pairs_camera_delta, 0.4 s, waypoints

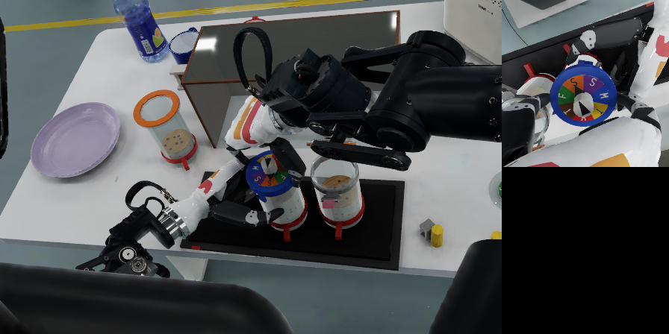R 26 3 732, 24 58 78, -83 -29 48, 75, tips -7 83 204, -9 180 212, -16 119 145, -37 124 145, -55 128 144. L 38 40 781, 97 18 -14, 22 -81 54, 65, tips -17 102 185, -14 193 188, 1 134 131, 21 141 129, 39 150 128. Camera 715, -25 -58 -77

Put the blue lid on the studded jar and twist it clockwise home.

R: position x=+2 y=+1 z=+0 rotation rx=+5.5 ry=+12.9 rz=+17.1 grip=-47 thumb thumb_x=+0 thumb_y=+0 thumb_z=+0 index index_x=+0 index_y=+0 index_z=+0 middle middle_x=+0 middle_y=+0 middle_z=+0 | L: position x=+0 y=+0 z=+0 rotation rx=+0.1 ry=+0.0 rz=+0.1 grip=-46 thumb thumb_x=+0 thumb_y=+0 thumb_z=+0 index index_x=+0 index_y=+0 index_z=+0 little little_x=+0 little_y=+0 little_z=+0
